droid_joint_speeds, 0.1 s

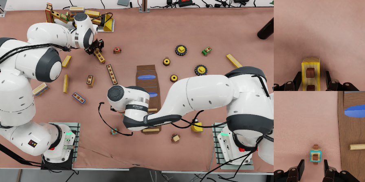R joints 68 35 11 -99 -9 133 83, 145 126 88, 0 -1 -100, -1 -100 1, 43. L joints -30 36 13 -111 -13 145 -42, 591 345 17, 0 1 -100, 56 -83 0, 53. Camera -49 27 1057, 31 3 -95, 0 -100 -3

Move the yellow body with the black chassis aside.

[0.00, 0.00, 0.00, 0.00, 0.00, 0.00, 0.00, 0.52, -0.01, -0.01, 0.01, -0.01, 0.00, 0.01, 0.00, 0.40]
